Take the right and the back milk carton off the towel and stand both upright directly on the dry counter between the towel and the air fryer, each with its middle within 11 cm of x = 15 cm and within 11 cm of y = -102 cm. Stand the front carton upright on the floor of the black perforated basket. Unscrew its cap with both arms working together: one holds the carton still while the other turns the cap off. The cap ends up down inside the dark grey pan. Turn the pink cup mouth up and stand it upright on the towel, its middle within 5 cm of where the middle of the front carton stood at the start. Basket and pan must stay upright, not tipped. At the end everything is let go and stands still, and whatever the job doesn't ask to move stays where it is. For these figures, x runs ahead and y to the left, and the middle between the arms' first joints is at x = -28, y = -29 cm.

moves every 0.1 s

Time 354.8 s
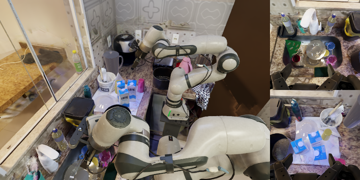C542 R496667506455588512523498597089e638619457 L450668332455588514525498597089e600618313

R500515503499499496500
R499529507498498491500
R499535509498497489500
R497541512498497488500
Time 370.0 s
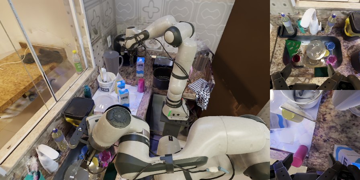C542 R492703565501600500502500600089e569592484 L450668332455588514525498597089e600618313

R489500468
R488500466500499501500
R487500465
R484500459500498500500
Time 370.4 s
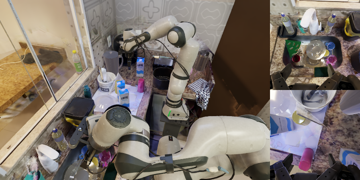C542 R487703555501600501500499600089e572591482 L450668332455588514525498597089e600618313

R489500468
R488501467
R488501466499499500500
R485502461
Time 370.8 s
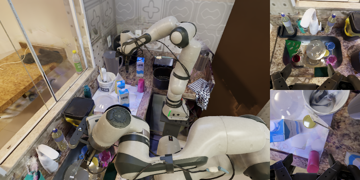C542 R482703544501600501498499600089e573591480 L450668332455588514525498597089e600618313

R489501470
R488503468499499500500
R487504467
R484506462499499500500
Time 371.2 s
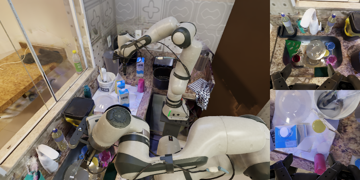C542 R478703534501600501496499600089e574591479 L450668332455588514525498597089e600618313

R483508460499498500500
R484509462
R487509468
R492507478498500500500
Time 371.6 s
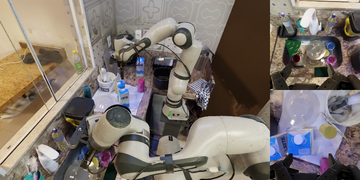C542 R473705523501600502493498600089e573591477 L450668332455588514525498597089e600618313

R494507482
R494507485498500500500
R494507485
R494507486498500500500
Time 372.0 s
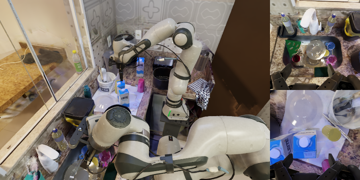C542 R471706519500600502491498600089e573591477 L450668332455588514525498597089e600618313

R494507487
R496506491
R496506491497500500500
R495507491
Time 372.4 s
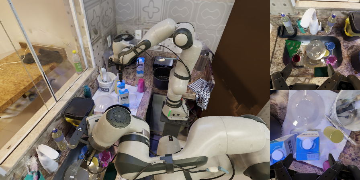C542 R470707517500600503490497599089e573591477 L450668332455588514525498597089e600618313

R495507490497499499500
R495507491
R496506493
R497506496
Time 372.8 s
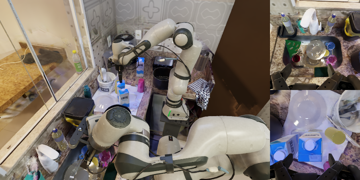C542 R470707515500600503488497599089e572591477 L450668332455588514525498597089e600618313

R497506497
R497505497
R497505498
R498504499
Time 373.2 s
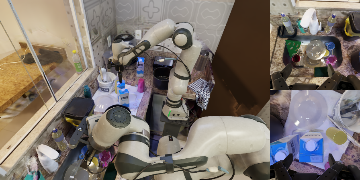C542 R469708514500600501489499599089e572591477 L450668332455588514525498597089e600618313

R498503500
R497500502
R497499502
R498498502
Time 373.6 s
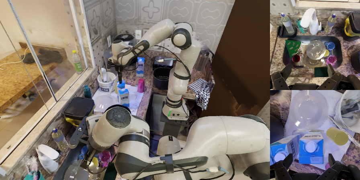C542 R469709514501600500490500599089e570591477 L450668332455588514525498597089e600618313

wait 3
R502500499
R502500499
R502500499
R502500499
R502500499
R502500499
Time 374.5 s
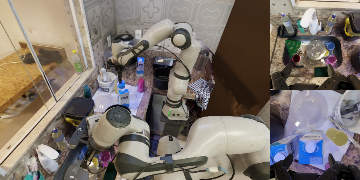C542 R469709514501600500489500599089e570591477 L450668332455588514525498597089e600618313

hold
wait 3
R500514500
R501529500
R500529500
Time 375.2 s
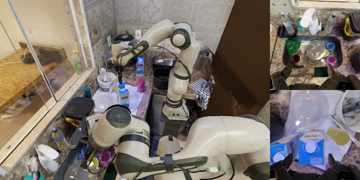C542 R469712514502600499489501599089e569591477 L450668332455588514525498597089e600618313

R499533501
R497533502501501502500
R497529502501501503500
R498526502501501503500
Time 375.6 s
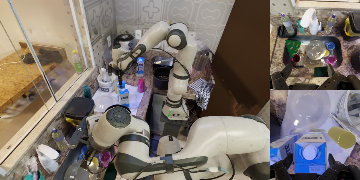C542 R470720514503600500490501599089e564592477 L450668332455588514525498597089e600618313

R498519502
R498514502
R498509502501501502460
R498506501501501502460
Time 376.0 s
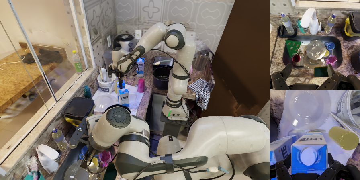C542 R470724514503600500490501600081e561592478 L450668332455588514525498597089e600618313

R498504501501501503460
R497504501501501503460
R498505502501501503460
R498506502501501502460
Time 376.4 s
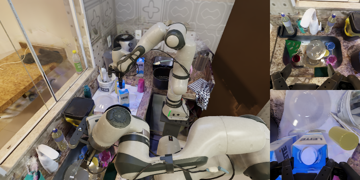C542 R469723514502600500490501600068e562592478 L450668332455588514525498597089e600618313

R498487502501501502460
R498469502501501502460
R498445502
R498420502
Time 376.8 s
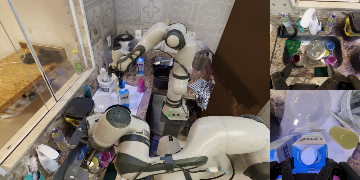C542 R470721514504600499490502600068e563592478 L450668332455588514525498597089e600618313

R496424503501501503490
R496413503502501504490
R499409503502501504490
R500427503503501503490
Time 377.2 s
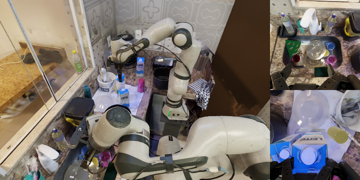C542 R469702514502600497490503599068e572591477 L450668332455588514525498597089e600618313

R506424511503501503490
R512422519504501502490
R519436531504502501490
R523449542504502502490
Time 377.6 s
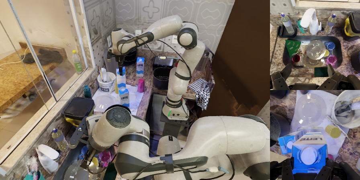C542 R472688517502600497491503600067e579591476 L450668332455588514525498597089e600618313

R525464549503501502490
R521474541503500502490
R517477542503500501490
R513477543503499502490
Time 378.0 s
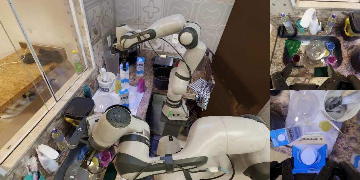C542 R479686529502600497492503600067e582591477 L450668332455588514525498597089e600618313

R512476548503499502490
R508476543504499501490
R507477547504499501490
R506478549504499501490
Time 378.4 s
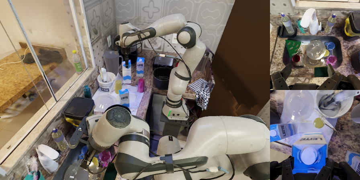C542 R483686539501600497491503600067e581591479 L450668332455588514525498597089e600618313

R507478554504499501490
R505478547504500501490
R503478549503500501490
R501478550503500501490
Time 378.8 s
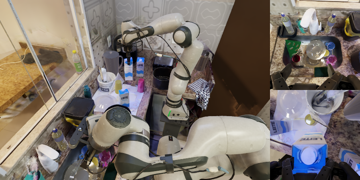C542 R486686551501600498491502600067e577591480 L450668332455588514525498597089e600618313

R500477554503500501490
R499478546
R496478547
R494478549
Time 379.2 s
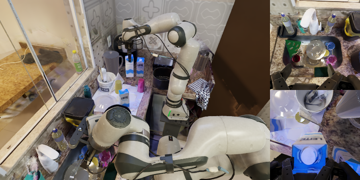C542 R488686564502600499492501600067e571592483 L450668332455588514525498597089e600618313

R493478553
R494478546
R493481548
R492484549
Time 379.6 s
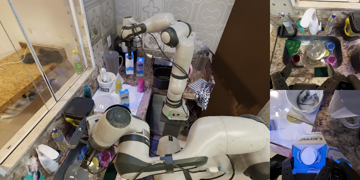C542 R487686576501600499492501600067e563593486 L450668332455588514525498597089e600618313

R491486553
R491485546
R492496541
R492507535
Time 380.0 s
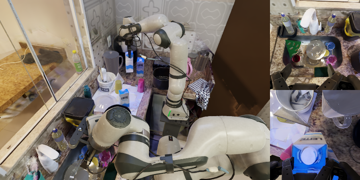C542 R487689586502600499492502600067e553597491 L450668332455588514525498597089e600618313

R492516533
R492510529
R492514524503499502490
R492517519503499503490
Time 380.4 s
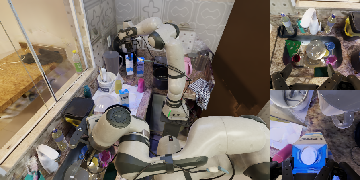C542 R486700591503600497492503600067e546601494 L450668332455588514525498597089e600618313

R491522515503499503490
R492515511503499503490
R494519509503500503490
R494522508503500504490
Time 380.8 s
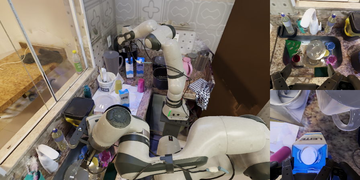C542 R486711593504600498491502600067e541604497 L450668332455588514525498597089e600618313

R494516507502500504490
R496514506502500504490
R496510505502499504490
R497504504503499505490
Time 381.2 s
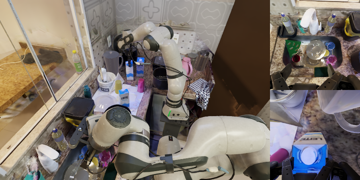C542 R486718593504600498491503600068e539605498 L450668332455588514525498597089e600618313

R498505501503500505490
R499506499503500504490
R499507498502500504490
R500507498502500503522
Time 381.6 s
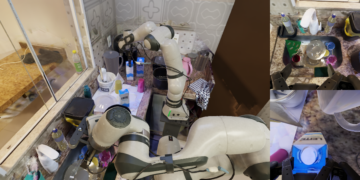C542 R487718592503600499491502600068e540605497 L450668332455588514525498597089e600618313

R500507497502500503522
R500506497502500502522
R500503497501500502515
R500492497501500502505
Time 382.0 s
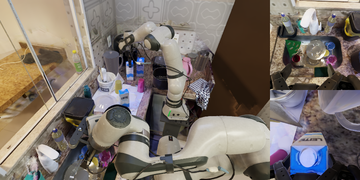C542 R487720592502600499491501600089e541604497 L450668332455588514525498597089e600618313

R500482498
R500467498
R501453497
R503449496
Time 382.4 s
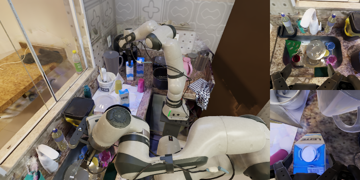C542 R485713592500600500490500600089e543602496 L450668332455588514525498597089e600618313

R504449496
R505464497
R506479498
R506491498
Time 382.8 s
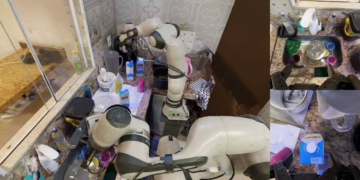C542 R485703592498600500490500599089e548600494 L450668332455588514525498597089e600618313

R506497499500501497500
R505498499500501497500
R504498499
R502498500
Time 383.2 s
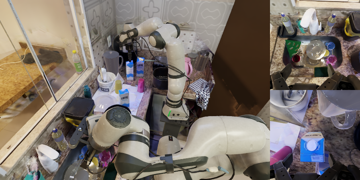C542 R487703592500600500491500600089e548600494 L450668332455588514525498597089e600618313

R500498500
R499498499
R499498499
hold
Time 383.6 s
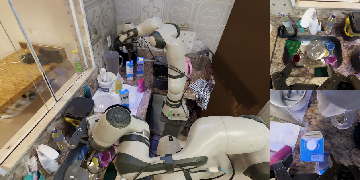C542 R487702592501600500491500600089e548600494 L450668332455588514525498597089e600618313

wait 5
R499501485500506500500 L500502509499505499500
R497501470500513500500 L499504518498509499500
R497502465500513500500 L499505521498511498500
R496502457500514501500 L498506527498512498500
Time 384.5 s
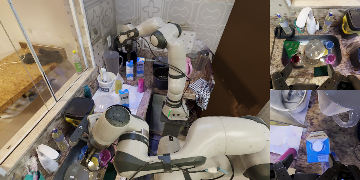C542 R486702585502600500501500600089e551598492 L450669335457589515531499595089e599617311

R497502453500514502500 L497506529498513498500
R497502450501515502500 L496505531498513498500
R498502462501511503500 L496502524499510498500
R497503462502511503500 L495502525499510498500
